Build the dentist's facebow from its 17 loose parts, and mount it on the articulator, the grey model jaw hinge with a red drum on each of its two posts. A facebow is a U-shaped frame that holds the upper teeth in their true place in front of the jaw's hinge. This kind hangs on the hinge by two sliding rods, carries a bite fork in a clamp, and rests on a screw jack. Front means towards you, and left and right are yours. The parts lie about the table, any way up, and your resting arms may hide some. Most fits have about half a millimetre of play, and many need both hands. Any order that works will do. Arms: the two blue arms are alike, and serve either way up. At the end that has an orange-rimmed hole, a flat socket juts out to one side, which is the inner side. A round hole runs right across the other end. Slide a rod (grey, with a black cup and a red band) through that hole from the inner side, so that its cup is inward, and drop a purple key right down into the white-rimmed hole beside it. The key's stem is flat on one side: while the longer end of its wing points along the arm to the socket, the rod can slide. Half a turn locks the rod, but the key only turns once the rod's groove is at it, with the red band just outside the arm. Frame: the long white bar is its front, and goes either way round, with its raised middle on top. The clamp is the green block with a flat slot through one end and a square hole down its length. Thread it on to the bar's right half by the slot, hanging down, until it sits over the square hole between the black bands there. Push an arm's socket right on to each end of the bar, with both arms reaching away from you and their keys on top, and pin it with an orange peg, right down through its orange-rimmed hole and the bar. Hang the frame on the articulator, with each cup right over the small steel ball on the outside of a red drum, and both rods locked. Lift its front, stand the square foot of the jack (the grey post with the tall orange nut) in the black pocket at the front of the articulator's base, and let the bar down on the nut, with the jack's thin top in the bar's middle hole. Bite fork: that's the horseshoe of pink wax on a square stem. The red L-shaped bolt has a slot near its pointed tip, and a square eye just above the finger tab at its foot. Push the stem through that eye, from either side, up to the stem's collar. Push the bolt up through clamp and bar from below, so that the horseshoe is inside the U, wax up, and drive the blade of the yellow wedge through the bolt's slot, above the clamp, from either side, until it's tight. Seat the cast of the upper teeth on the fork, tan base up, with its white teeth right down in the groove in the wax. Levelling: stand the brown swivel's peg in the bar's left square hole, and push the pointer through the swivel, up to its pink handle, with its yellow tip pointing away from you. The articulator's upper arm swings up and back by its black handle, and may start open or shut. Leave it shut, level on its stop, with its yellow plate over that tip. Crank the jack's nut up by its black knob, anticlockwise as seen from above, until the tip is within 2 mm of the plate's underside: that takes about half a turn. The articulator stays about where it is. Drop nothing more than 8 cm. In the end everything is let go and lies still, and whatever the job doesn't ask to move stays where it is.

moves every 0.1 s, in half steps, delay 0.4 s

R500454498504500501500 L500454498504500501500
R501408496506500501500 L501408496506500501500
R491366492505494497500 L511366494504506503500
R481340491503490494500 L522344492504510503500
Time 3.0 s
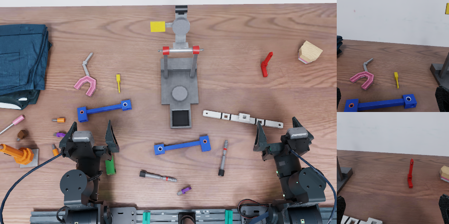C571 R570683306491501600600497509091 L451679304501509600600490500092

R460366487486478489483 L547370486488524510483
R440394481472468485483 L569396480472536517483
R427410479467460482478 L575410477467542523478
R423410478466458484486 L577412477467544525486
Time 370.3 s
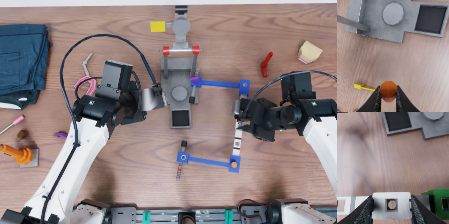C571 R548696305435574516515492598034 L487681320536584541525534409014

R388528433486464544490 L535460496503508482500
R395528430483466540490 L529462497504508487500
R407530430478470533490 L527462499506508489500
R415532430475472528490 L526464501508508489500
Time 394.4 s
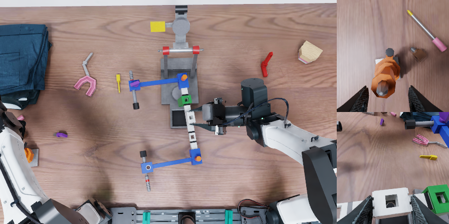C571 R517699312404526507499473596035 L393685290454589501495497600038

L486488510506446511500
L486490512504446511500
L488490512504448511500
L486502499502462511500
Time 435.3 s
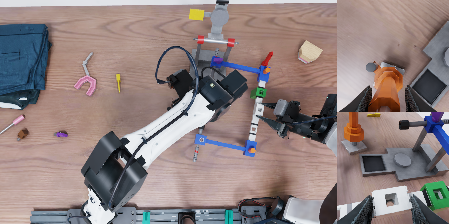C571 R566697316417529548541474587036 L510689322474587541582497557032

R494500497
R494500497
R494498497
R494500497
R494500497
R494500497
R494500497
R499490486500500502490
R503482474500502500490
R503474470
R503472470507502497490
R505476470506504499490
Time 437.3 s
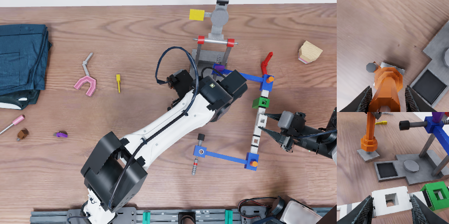C571 R565688304419529551545475586036 L510689322474587542582497557032

R553484489498524489490
R565484500498520489490
R578478508496518489490
R585478513496516489490
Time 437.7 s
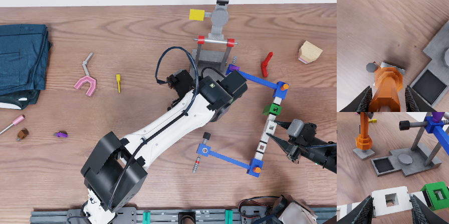C571 R570686299427529561558479579036 L510689322474587542582497557032

R585482511497516485490
R586482509497514485490
R584480507494514487490
R586482507492516490490
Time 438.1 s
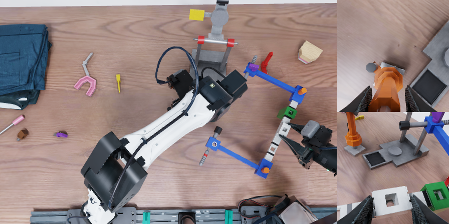C571 R579682298434532568566482573036 L510689322474587542582497557032

R584482507489518492490
R580486508489520494490
R577488512489522494490
R558496515488526500490
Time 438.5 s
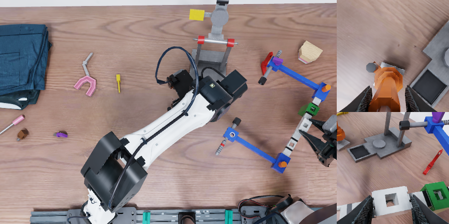C571 R591678299441535573572481567036 L510689322474587542582497557032

R542502518487528506490
R535500519485534514490
R533500518487538518490
R533502520486540522490
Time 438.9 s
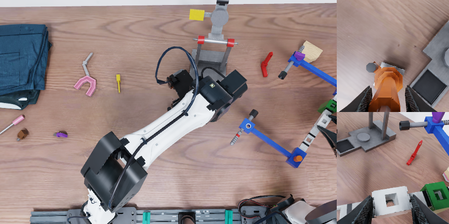C571 R602676302450539577576478561036 L510689322474587542582497557032

R533506520484542523490
R535506522483544525490
R539506523483548525490
R539506521485546526490
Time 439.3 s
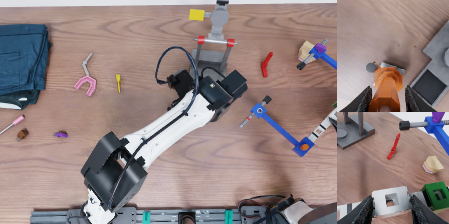C571 R609675306464539585585477547036 L510689322474587542582497557032

R540508517486544524490
R529510509487534518490
R520512502488524512490
R510508500493512507490
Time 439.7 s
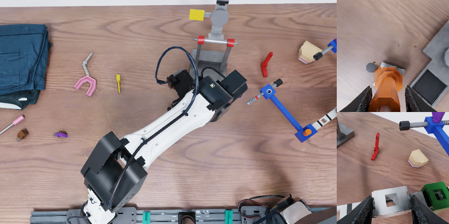C571 R613674311477539589593482531036 L510689322474587542582497557032

R504504499496506501490
R504502499
R504502499
R506502499
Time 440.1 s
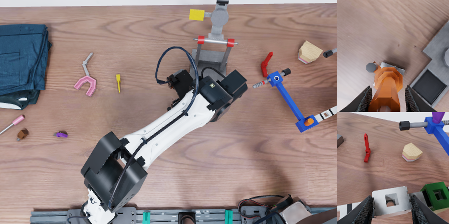C571 R615674312483541590597492522036 L510689322474587542582497557032

R506502499
R506502499
R506502499
R506502499
R506502499
R504502501
R504502501
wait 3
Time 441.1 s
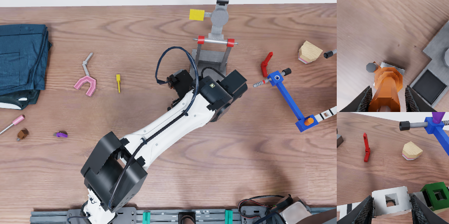C571 R615674312484541590597492521036 L510689322474587542582497557032

hold
hold
hold
hold
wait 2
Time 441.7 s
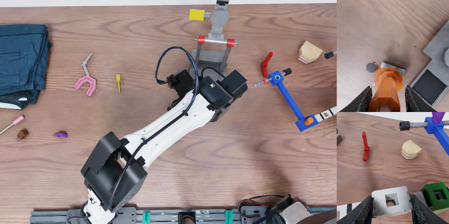C571 R615675312485542589598492520036 L510689322474587542582497557032

L503486496503500492500
L505472493505502485500
L503476492502502486494
L499492492499502492494
L497514493
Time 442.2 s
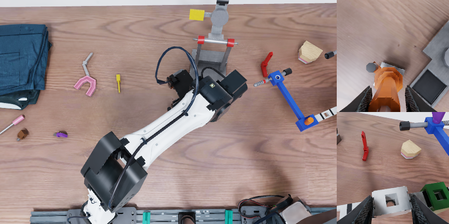C571 R616675312485542589598492520036 L510688322474587542582497557032

L495522493493502503500
L495520493493502503500
L497520495495502503500
L497520495495502503500
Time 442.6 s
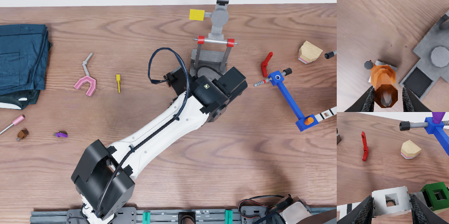C571 R616675312485542589598492520036 L511682322481587545582488557026

L495520495495502503500
L492534497492500509500
L488546498491500517500
L488544498491500515500
L490544498491500515500
L490542498492500513500
L490540498492500513500
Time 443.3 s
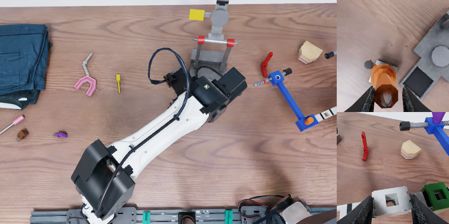C571 R616675312485542589598492520036 L511683322481587545582489557026

L488540498492500513500
L488540498492500513500
L489540496492500513500
L488540498492500513500
L488540498492500513500
L489540496492500513500
L489540496492500513500
L488540498492500513500
L488540498492500513500
L500500500500500500500
hold
hold
hold
hold
L500500500
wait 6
L502500500500500498491
L502500500500500498491
L500500500500500500485
L500500500500500500491
L500500500500500500491
